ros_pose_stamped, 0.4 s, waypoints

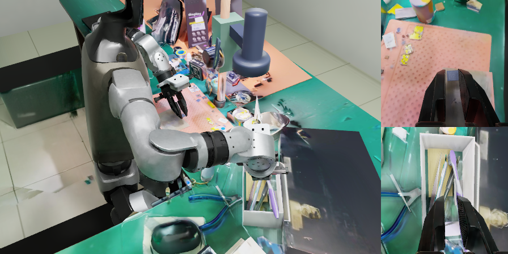R 246 -261 103, 32 33 -89, 89 -42 17, 13. L 165 65 48, 23 -62 -75, -94 -33 -1, 13. Camera -66 -723 731, 23 71 -67, 95 -32 -2
right_pose: {position: {x: 0.2465, y: -0.2606, z: 0.1026}, orientation: {x: -0.811, y: -0.535, z: -0.232, w: 0.051}}
right_gripper: {position: 0.0131}
left_pose: {position: {x: 0.1653, y: 0.0648, z: 0.0479}, orientation: {x: 0.760, y: -0.543, z: 0.293, w: 0.201}}
left_gripper: {position: 0.0133}

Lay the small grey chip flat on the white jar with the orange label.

right_pose: {position: {x: 0.2466, y: -0.2606, z: 0.1025}, orientation: {x: -0.811, y: -0.535, z: -0.232, w: 0.050}}
right_gripper: {position: 0.0127}
left_pose: {position: {x: 0.2101, y: 0.0112, z: 0.0588}, orientation: {x: 0.808, y: -0.459, z: 0.320, w: 0.182}}
left_gripper: {position: 0.0072}
